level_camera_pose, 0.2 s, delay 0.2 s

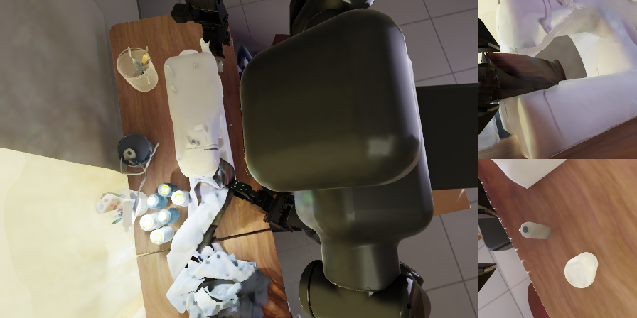R -53 815 518, 21 98 -8, 34 0 94, 49. L -18 839 31, -89 -8 46, -18 97 -19, 56. Camera 942, 0 99 15, 100 0 0
R487704380521598492534500594049 L496710258411492546482597481056

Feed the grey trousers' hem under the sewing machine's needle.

R487704380521598492534500594050 L495710261411492546482596481107
